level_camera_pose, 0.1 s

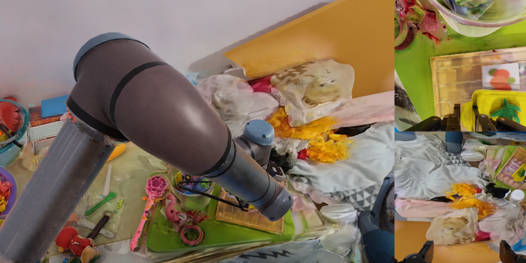R 527 328 707, -10 87 49, -97 2 -24, 88. L 151 877 623, -1 100 -1, 33 1 94, 18. Camera 964, 0 67 74, 100 0 0
R632582427490587549403502476088 L538719406499600499533501594018

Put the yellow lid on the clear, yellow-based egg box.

L538719406499600500533501595029
